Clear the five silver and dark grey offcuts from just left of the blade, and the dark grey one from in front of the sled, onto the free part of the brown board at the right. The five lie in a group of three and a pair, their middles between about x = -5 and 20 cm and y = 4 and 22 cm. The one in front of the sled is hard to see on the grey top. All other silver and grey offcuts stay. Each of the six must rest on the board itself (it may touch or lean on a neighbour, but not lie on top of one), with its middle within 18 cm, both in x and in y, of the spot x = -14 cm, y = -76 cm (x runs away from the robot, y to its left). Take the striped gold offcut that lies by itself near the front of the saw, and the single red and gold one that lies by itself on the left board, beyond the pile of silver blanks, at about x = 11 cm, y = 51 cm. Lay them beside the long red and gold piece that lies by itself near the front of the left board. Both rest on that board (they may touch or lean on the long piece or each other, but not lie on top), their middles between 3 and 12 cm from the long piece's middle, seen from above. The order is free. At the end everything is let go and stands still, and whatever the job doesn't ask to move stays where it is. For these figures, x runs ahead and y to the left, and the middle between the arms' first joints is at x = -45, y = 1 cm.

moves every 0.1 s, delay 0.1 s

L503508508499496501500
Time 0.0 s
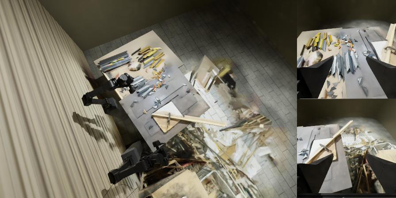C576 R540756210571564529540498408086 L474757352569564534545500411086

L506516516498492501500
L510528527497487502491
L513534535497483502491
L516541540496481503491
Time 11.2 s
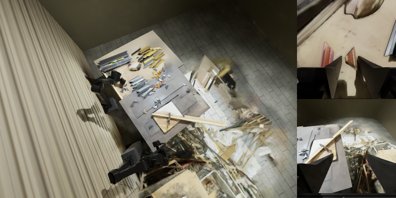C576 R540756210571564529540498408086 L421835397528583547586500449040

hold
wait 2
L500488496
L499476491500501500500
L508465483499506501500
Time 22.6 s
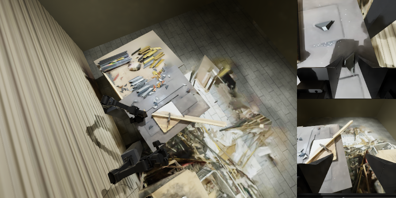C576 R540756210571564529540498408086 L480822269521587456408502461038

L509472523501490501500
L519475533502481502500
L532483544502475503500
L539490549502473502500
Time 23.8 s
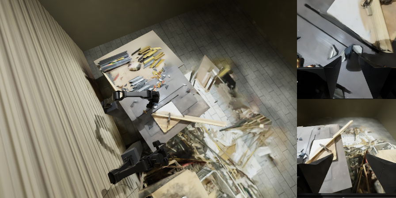C576 R540756210571564529540498408086 L522810322536593490471501404044

L526504527501489502500
L517513513500494501500
L508510503
L503503501
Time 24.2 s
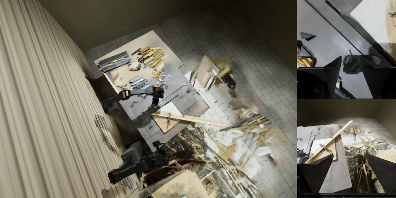C576 R540756210571564529540498408086 L530814329534594495482501402044

L501498500
hold
hold
hold
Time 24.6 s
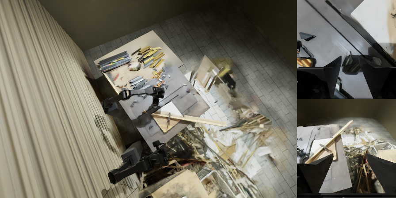C576 R540756210571564529540498408086 L531813329535594495482501402044

hold
L499507500500505501500
L498514502501510501500
L499517502501509501500
L501515501501505500500
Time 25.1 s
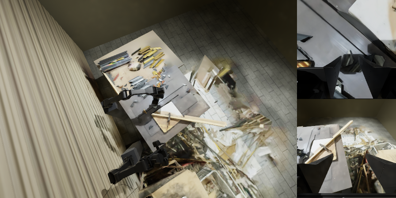C576 R540756210571564529540498408086 L530818330533594492472502404044

L504513499
L506513499
L503512499
L500510500
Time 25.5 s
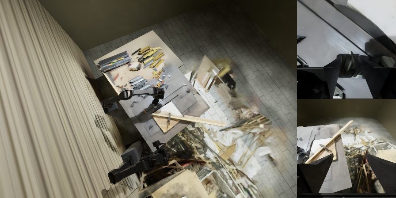C576 R540756210571564529540498408086 L531823330533594492472502404044

L495506501
L492501503
L490502502
L490502504
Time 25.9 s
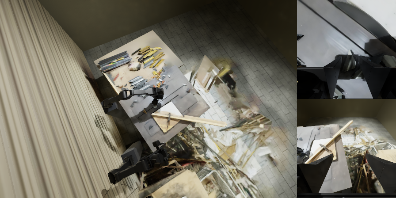C576 R540756210571564529540498408086 L529824330534594492472502404044

L494502502
L497501501
L498501501500500501495
L499502501500500501495
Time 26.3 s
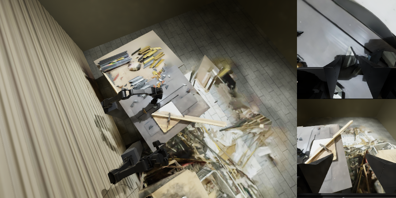C576 R540756210571564529540498408086 L528824330534594492472502404043

L499502500500500501492
L499502501500499501492
L500502500500500501495
L500500501500500500492
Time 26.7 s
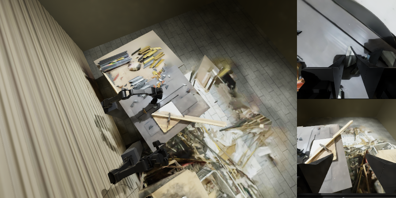C576 R540756210571564529540498408086 L527824330533594491471501404030

L499501501500500500495
L500501500500500500492
L500501500500500500492
L500501501500500500495
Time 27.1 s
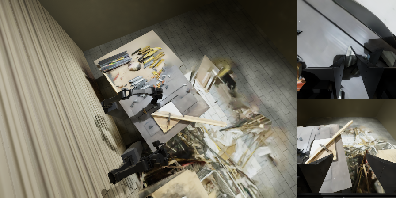C576 R540756210571564529540498408086 L527824330534594491471501404027

L499501500500500501495
L498496501500500501506
L498490501
L497484501
